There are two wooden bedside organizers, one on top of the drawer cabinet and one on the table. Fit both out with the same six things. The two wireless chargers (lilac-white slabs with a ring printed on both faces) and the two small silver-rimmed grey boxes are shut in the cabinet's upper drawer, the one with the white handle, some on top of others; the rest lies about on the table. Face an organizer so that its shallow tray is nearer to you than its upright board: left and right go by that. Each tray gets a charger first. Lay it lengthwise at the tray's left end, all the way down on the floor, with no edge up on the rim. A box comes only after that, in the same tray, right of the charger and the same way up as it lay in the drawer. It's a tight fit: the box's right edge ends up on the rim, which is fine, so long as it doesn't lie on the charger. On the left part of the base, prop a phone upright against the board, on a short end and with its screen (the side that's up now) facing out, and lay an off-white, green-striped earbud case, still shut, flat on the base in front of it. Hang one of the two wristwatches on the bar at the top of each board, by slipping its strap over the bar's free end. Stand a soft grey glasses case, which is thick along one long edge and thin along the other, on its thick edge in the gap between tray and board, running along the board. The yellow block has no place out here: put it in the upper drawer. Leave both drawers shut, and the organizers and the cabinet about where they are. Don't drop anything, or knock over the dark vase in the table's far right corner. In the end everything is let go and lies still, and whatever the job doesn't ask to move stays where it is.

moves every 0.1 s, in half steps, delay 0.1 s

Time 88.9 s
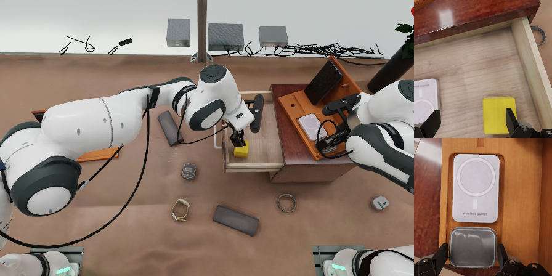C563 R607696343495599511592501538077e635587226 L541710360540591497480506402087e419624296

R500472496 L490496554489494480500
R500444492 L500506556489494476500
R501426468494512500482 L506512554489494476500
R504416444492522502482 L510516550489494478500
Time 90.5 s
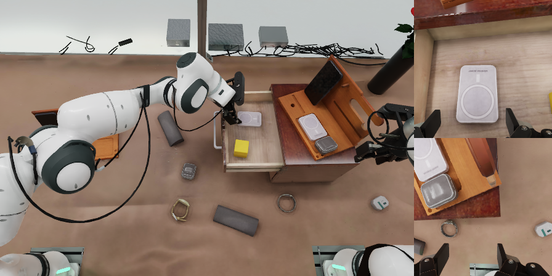C563 R628681322488599502599512493068e633599201 L541719387560580497492502400087e417643308

R603540471486538492500 L510488486494504494500
R603546475486538492500 L508492490496502496500
R603552479486538492500 L504498494
R599556485486538492500
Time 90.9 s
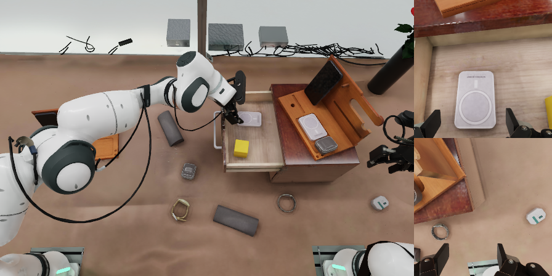C563 R640687318487599500596513476068e629598202 L542717386561579495491501400087e417644308

R598564489484538494500
R598570491484540494500
R596570491482538493500
R596576489480538493500
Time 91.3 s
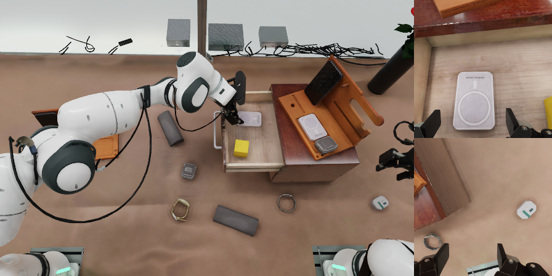C563 R650694317485599500590513459068e627596206 L543717385562579495491500400087e417644308

R594580487480538493500
R588580487480536493500
R585584483480536495500
R583588481480536495500
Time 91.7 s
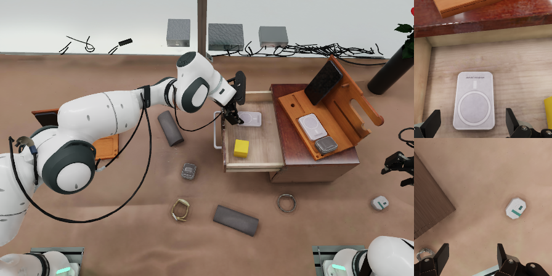C563 R660704316483599498582513444068e627591216 L543717385562579495491500400087e417644308

R579588478480536495500
R573592476480536495500
R569596474480536495500
R561596474480534497500
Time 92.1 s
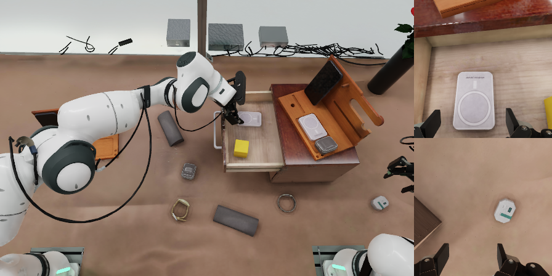C563 R668715314481598496571511430068e631587227 L543717385562579495491500400087e417644308

R553598472480534497500
R545594473482534499500
R537586477484532500500
R529576479486528502500
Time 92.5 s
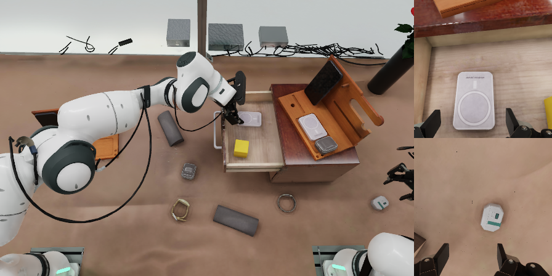C563 R674727311481598494559507420068e636584240 L543717385562579495491500400087e417644308

R523564481486524500500
R520554485488520500500
R518544487490516500500
R516538488490514500500
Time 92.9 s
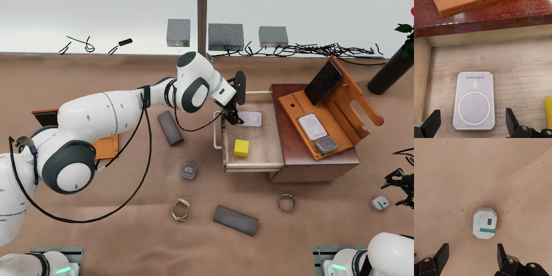C563 R676735309479597492551504414068e640584249 L543717385562579495491500400087e417644308

R516534490490512500500
R516532490492512500500
R516532492492512500500
R516532492492512500500
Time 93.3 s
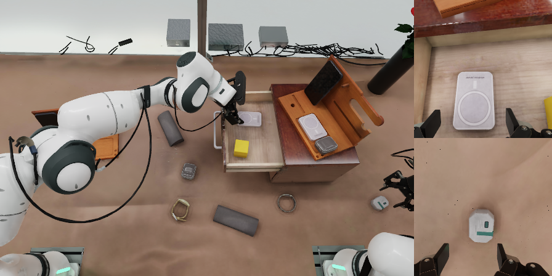C563 R677738308478597492547503412068e642584253 L543717385562579495491500400087e417644308

R514526492492510500500
R514522494492506500500
R512516496492506500500
R514514498494504500500
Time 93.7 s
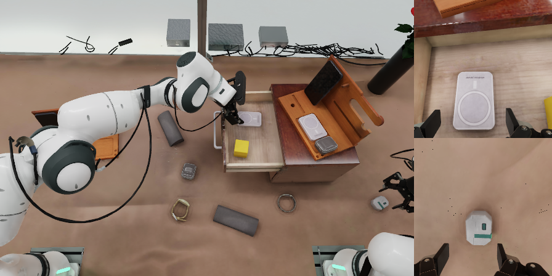C563 R677740307478597492545503411068e643585255 L543717385562579495491500400087e417644308

R514512498494504500500
R514512498494504500500
R512512498494504500500
R508510498
R504508498
